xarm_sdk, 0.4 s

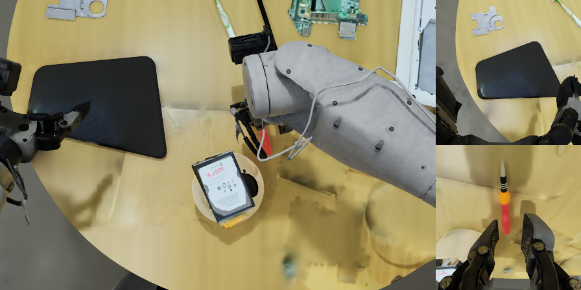R 434 -95 46, 0 0 -100, 20 -98 0, 28. L 446 232 208, 77 -19 -61, -26 -97 -2, 120. Camera 292 -8 851, 12 0 -99, 0 -100 0
right.set_servo_cartesian([433.9, -95.0, 46.3, 179.9, 0.1, 11.4])
right.set_gripper_position(200)
left.set_servo_cartesian([445.9, 232.4, 207.6, -177.8, -52.4, -16.7])
left.set_gripper_position(850)

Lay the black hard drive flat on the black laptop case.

right.set_servo_cartesian([435.9, -139.3, 76.4, 180.0, -0.2, 11.4])
right.set_gripper_position(206)
left.set_servo_cartesian([438.9, 220.6, 203.4, -175.0, -49.6, -27.0])
